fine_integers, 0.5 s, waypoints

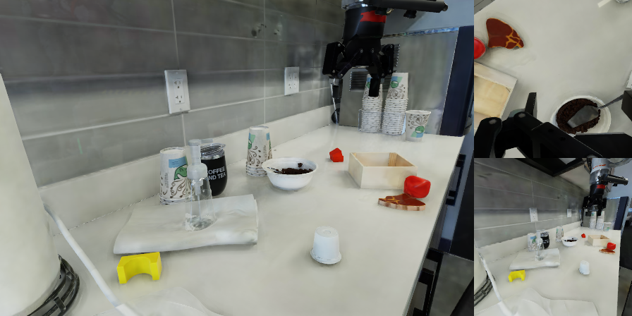R 377 -9 250, 0 4 -100, 34 94 4, 89. Camera 71 535 314, 76 -57 -31, -61 -79 -4
37665,-920,24956,-5378,-30871,-665,8851

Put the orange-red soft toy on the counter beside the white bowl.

30057,-16138,10224,-10286,-29737,-54,8851
